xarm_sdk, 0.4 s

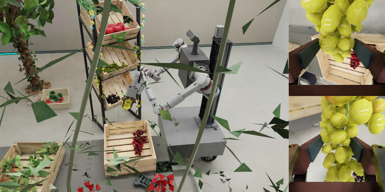R 544 -12 237, 54 20 -82, 80 -41 43, 52. L 579 113 277, 33 12 -94, -94 0 -33, 65. Camera 582 1624 1419, -8 -82 -56, -99 10 0
right.set_servo_cartesian([544.5, -12.1, 237.2, 152.6, -22.5, 74.0])
right.set_gripper_position(562)
left.set_servo_cartesian([579.4, 113.0, 277.1, -160.6, 6.6, -87.5])
left.set_gripper_position(704)

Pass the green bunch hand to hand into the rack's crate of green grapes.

right.set_servo_cartesian([544.6, -12.5, 237.1, 152.6, -22.5, 74.0])
right.set_gripper_position(118)
left.set_servo_cartesian([579.1, 113.7, 276.9, -160.7, 6.5, -87.2])
left.set_gripper_position(850)
